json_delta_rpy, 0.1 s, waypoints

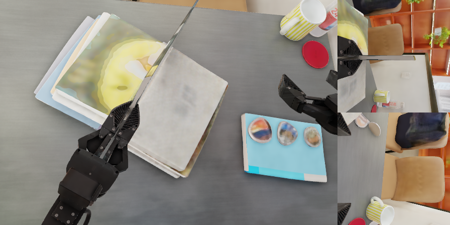R 375 -231 206, 80 10 -59, 12 -99 0, 108. L 298 120 182, 85 -52 -12, -52 -85 0, 6. Camera 144 196 733, 26 -25 -94, -6 -97 24

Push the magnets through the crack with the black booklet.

{"left": {"position": {"x": -20.1, "y": 15.4, "z": 22.7}, "rotation": {"roll": -1.7, "pitch": -4.6, "yaw": 0.2}, "grip": 0.00}}
